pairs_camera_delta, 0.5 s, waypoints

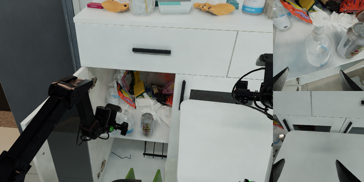R 336 7 667, 12 -6 99, 99 9 -12, 88. L -91 156 1177, 37 0 93, 90 24 -36, 87. Camera 609, 0 -83 -56

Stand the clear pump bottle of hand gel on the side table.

R: grip=+1 | L: position x=+29 y=+2 z=+58 rotation rx=-0.2 ry=+0.4 rz=+0.4 grip=+1
